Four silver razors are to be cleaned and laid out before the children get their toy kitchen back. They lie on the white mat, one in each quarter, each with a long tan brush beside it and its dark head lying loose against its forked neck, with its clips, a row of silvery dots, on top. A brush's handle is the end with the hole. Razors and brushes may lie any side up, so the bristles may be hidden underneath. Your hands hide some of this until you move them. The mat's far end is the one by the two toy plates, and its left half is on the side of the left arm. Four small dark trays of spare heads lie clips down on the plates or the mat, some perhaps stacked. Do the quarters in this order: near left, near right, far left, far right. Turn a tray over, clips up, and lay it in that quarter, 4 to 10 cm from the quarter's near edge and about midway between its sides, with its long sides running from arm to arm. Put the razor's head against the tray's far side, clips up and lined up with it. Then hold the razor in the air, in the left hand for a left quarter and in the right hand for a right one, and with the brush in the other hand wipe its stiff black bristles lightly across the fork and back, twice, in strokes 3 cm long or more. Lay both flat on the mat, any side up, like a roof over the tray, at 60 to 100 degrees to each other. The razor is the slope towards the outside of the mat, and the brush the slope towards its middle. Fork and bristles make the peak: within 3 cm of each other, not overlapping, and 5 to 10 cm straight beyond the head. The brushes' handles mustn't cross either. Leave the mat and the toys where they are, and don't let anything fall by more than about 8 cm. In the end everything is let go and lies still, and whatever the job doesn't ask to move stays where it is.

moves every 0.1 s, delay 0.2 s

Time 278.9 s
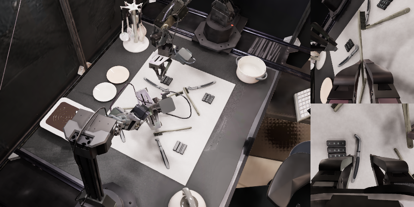C556 R505733435507598480548515586024 L504733407537561570460442571002

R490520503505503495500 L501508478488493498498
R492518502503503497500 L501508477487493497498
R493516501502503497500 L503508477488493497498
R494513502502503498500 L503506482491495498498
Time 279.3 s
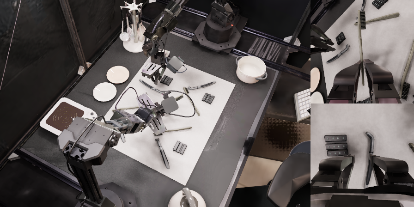C556 R502741436513598487551504586024 L505734400533569564449455574002

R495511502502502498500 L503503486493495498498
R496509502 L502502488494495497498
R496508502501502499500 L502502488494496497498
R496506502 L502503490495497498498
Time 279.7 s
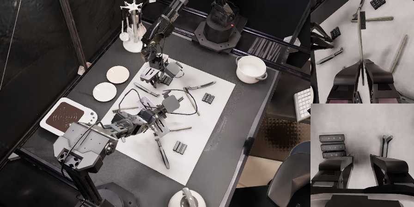C556 R502745436516598490552501585024 L506733396532572561443463573002

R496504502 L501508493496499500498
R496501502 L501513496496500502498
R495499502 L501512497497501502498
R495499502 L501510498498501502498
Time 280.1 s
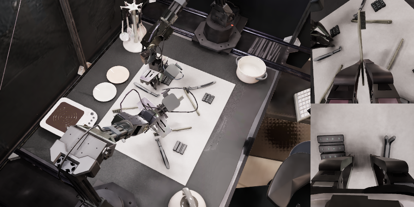C556 R502747436516598490552500585024 L506733394532573560439467572002

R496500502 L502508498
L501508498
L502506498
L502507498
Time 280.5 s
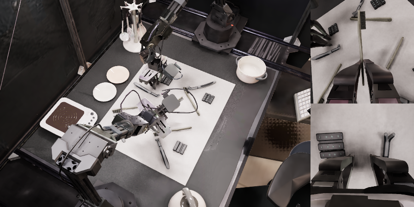C556 R501747437516598490554500584024 L506734394531574560439467572002

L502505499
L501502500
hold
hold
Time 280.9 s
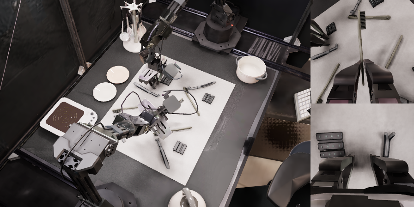C556 R501747436516598490554500584024 L506735394531575558440468573002

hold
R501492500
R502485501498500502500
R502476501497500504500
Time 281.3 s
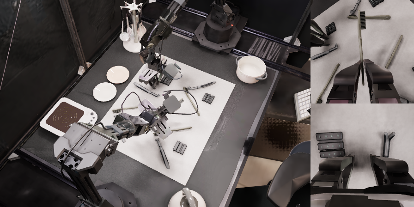C556 R501747437516598490554500584024 L506735394531575559440468573002

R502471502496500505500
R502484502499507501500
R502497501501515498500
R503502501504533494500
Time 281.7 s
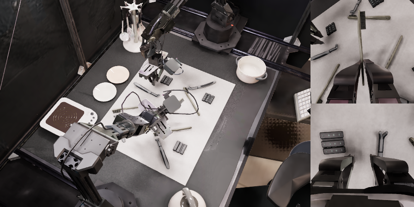C556 R500740436511598486556505582024 L506735394531575559440468573002

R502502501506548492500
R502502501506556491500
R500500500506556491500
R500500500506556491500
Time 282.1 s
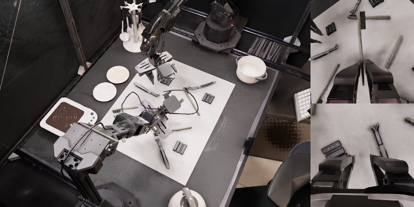C556 R501740436512598486592495540024 L506735394531575559440468573002

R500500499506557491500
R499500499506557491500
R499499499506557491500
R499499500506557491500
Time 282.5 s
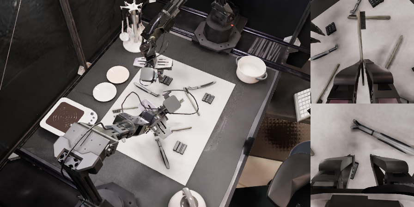C556 R501740436512598486592483465024 L506735394531575559440468573002

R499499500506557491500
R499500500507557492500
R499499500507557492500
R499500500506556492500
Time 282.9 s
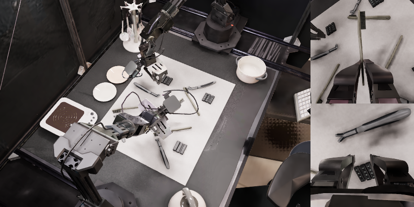C556 R501740436513598486539482410024 L506735394531575558440468573002

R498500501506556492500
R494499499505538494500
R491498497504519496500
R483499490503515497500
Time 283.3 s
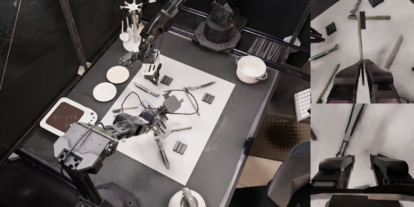C556 R500740435512598486472490405024 L506735394531575559440468573002

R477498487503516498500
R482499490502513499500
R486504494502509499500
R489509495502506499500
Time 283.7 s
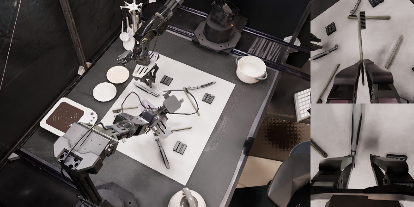C556 R494740431514598487454494412024 L506735394531575559440468573002

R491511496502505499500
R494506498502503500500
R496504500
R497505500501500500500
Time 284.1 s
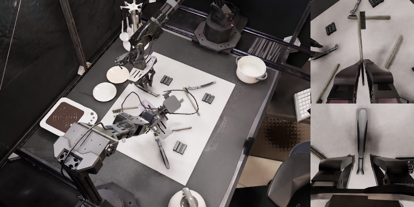C556 R492743429515598488447497415024 L506735394531575559440468573002

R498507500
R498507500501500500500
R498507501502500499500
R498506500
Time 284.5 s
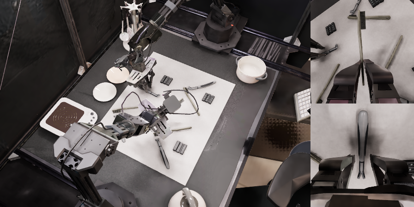C556 R492746429516598489447499415024 L506735394531575559440468573002

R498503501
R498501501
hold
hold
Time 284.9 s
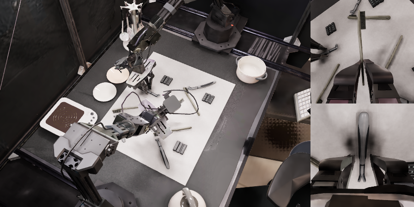C556 R492747429517598489446500416024 L506735394531575559440468573002

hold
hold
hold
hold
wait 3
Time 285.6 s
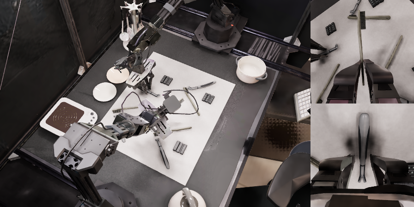C556 R491747429516598490447500415024 L506735394531575559440468573002

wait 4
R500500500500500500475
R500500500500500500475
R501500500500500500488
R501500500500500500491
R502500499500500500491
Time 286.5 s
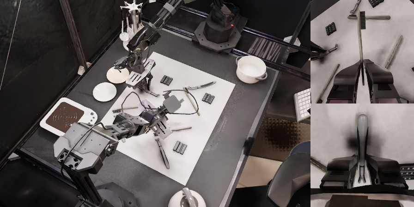C556 R491747430516598490447500415010 L506735394531575559440468573002

R501500499499500500491
R501490499498500502491
R501480500498500504491
R511471499498495508491
R521464496498489512491
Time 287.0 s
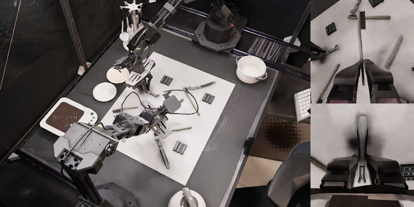C556 R490746429514598489447498415010 L506735394531575559440468573002

R531465493499485514491
R539467492500482513491
R531476495501486510491
R530477498501486510491
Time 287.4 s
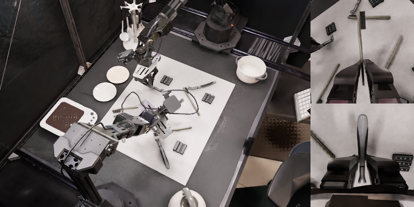C556 R498735428501599489459490409010 L506735394531575559440468573002

R533477499502486510491
R530479499501487509491
R532478500500489508491
R533476503500490508491
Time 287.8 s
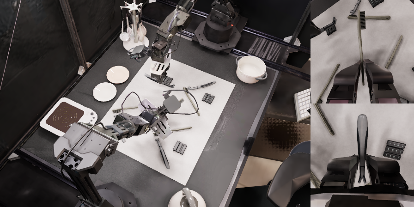C556 R507728427491599490476488404010 L506735394531575559440468573002

R526481503500493506491
R515493500502488504491
R505502498504482502491
R502503498507465504491
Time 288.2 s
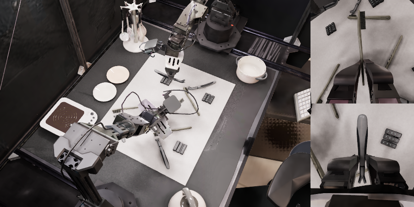C556 R514722428484598489487486402010 L506735394531575559440468573002

R503502498509450506491
R503500498509443506491
R503499497509442507491
R504499497509443507491
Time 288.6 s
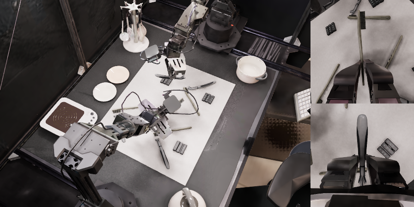C556 R514723428485598489542497409010 L506735394531575559440468573002

R503499496509442507491
R504500496509442507491
R503499496509442507491
R504500496510442507491 L497503501496495499498
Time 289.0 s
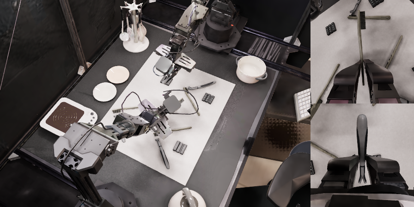C556 R514723429485598489592511463009 L506735394531575559440468573002

R504499496510442506491 L495507502492491498498
R505500496510442506491 L495506508489487497498
R504499496509442506491 L496505512488485496498
R512500494506458507491 L496504515488484495498
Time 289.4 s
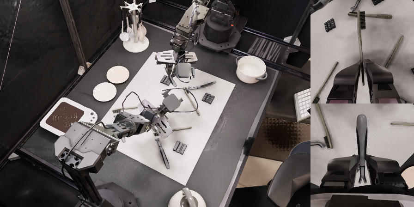C556 R514723429484598490591518538009 L506737394528579555434474571002

R522502492504474507491 L495504516488484494498
R534506493504479508491 L495503516488484493498
R539510495505478508491 L496502517488484492498
R541513497506477508491 L497502517488484492498
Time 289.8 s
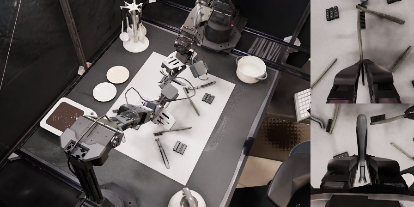C556 R518724427479597490565521573009 L505738399524584548420489559002

R540514499506478507491 L498501517488485492498
R529510500505485505491 L498500512492489494498
R524510502505488503491 L499499510495493496498
R520512504505490503491 L502498510497495496498
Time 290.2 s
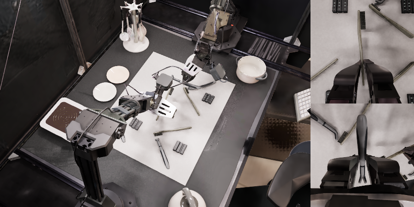C556 R530728425473596489543522588009 L505739404525588540411504546002

R521514504505490503491 L503498511497495496498
R520513504505491502491 L501498510497495497498
R513511507505495501491 L504497508499498498498
R506511509504499500491 L506497507
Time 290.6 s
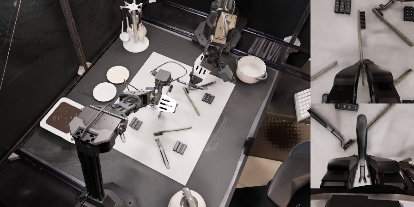C556 R535731425470595490532520593009 L507739406526589538409510541002

R503509509503500499491 L507496506501501499498
R502509510503501499491 L507496505
R502507508503501499491 L506496503
R502504505 L505497502
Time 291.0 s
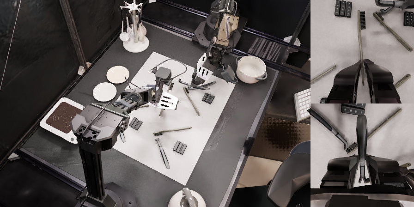C556 R536732426470595491530518594009 L508739408527589538409511540002

R501502502501501500491 L503497501
L502498501
L502498501
R502502501 L502497501
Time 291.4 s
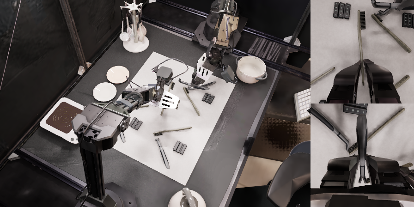C556 R536733427470595492531518593009 L509739409527588538409511541002

R502502501
R502501501 L501498501
R502502501 L501498501
hold
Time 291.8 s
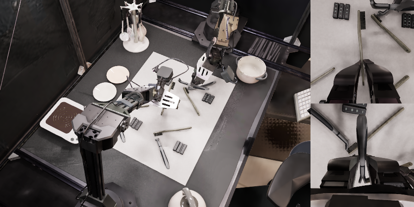C556 R536733427470595492531518593009 L509738409527588538409511541002

hold
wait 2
L500499505501500500498
L501500510502500500498
L504500508
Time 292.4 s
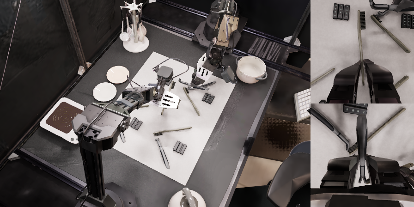C556 R536733427470595492531517593009 L509738409528588538409510541002

L507501504501501500498
L509497500501502499498
L510493498502503499498
L508497504
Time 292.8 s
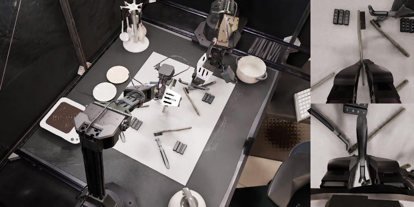C556 R536733427470595492531517593009 L511737411528587539410510542002

L507499510
L507501515502501500498
L507500517502500499498
L508497519503500499498
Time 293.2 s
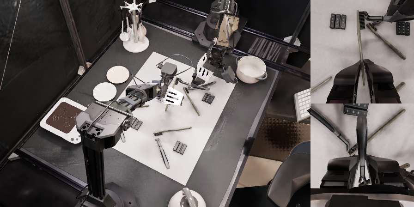C556 R536733427470595493531517593009 L514736414530587540410510543002

L507497520503500499498
L498500516502498500498
L489505511500497500498
L487503501
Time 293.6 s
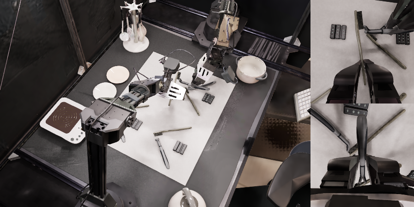C556 R536733427470595493531517593009 L516735419530585543410510543002

L487499493
L494495492500500500498
L502493494501502500498
L506494496
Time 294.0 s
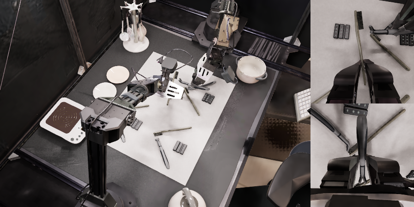C556 R536733427470595493531517593009 L514736419530585543410511541002

L508496495501503500498
L503500490500502501498
L496502484499501501498
L492504479498501502498
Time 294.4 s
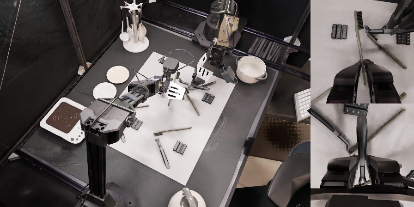C556 R536733427470595492531517593009 L516735418530585543411510544002

L493503478497501501498
L493503478
L491503477497500501498
L486503484498499501498
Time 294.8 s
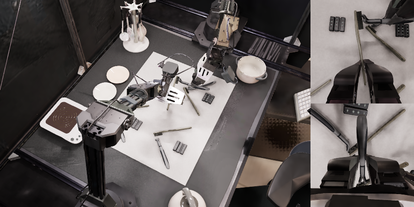C556 R536733427470595492531517593009 L513736412530587540411510544002

L482503492498497501498
L487504503499497501498
L493504512
L502499510501500500498
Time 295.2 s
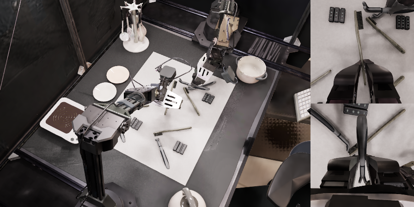C556 R536733427470595492531517593009 L511737409528588539410510542002

L507494506502501499498
L508495501502502499498
L509496497
L508500502
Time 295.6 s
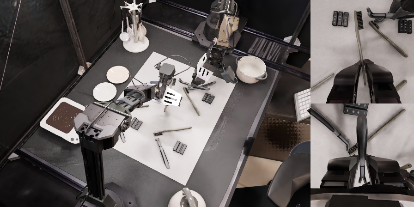C556 R536733427470595492531517593009 L512736411529587540410510542002

L505503509
L504503515
L505500518502499499498
L506498520503500499498
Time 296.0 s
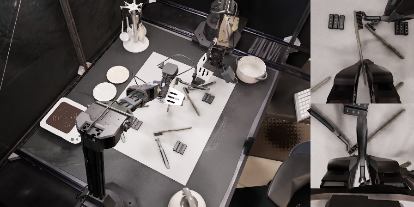C556 R536733427470595492531517593009 L514736413530587540411510544002

L506496521504500499498
L497500517502498499498
L487504512500496500498
L485502502499497501498
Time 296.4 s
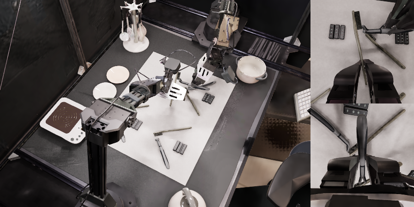C556 R536733427470595492531517593009 L517735419531585543411510544002

L485499495
L496496492500500500498
L503493494501501499498
L505494495501502499498
